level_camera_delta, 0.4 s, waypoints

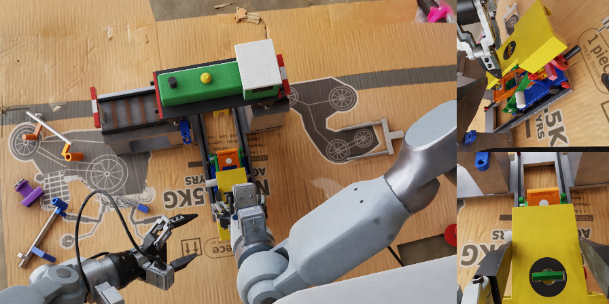R 12 1082 223, -16 73 66, 98 5 19, 62. L -63 1079 128, 79 44 42, -4 73 -68, 101. Camera 1206, 0 96 27, 100 0 0

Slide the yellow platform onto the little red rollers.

R502518500504501495459 L500500501500500500501
